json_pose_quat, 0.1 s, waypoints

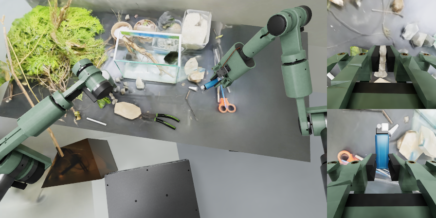R 532 -386 78, -7 25 -97, 95 30 0, 21. L 582 81 20, 11 7 -99, 48 -88 -1, 11. Camera 303 -125 825, 19 -3 -98, -17 -99 0
{"right": {"position": [0.532, -0.386, 0.078], "rotation": [0.104, -0.585, -0.801, -0.078], "gripper": 0.021}, "left": {"position": [0.582, 0.081, 0.020], "rotation": [0.020, -0.967, -0.248, -0.059], "gripper": 0.011}}

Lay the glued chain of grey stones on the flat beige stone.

{"right": {"rotation": [0.106, -0.586, -0.799, -0.079], "gripper": 0.000}, "left": {"position": [0.583, 0.081, 0.021], "rotation": [0.020, -0.967, -0.247, -0.064], "gripper": 0.000}}
